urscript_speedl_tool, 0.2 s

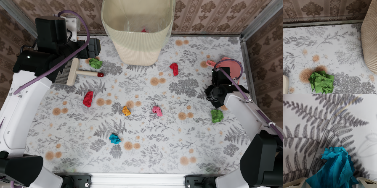R 359 736 179, 32 93 16, 47 -1 -88, 39. L -226 517 336, 9 71 70, 100 -6 -8, 94. Camera 750, 0 97 25, 100 0 0

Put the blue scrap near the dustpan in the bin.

speedl(in_tool([0.027, -0.008, -0.091, 0.08, 0.04, -0.06]), a=5) # right
rq_move(255) # right
speedl(in_tool([-0.130, -0.010, 0.154, 0.28, -0.39, -0.20]), a=5) # left
rq_move(1) # left
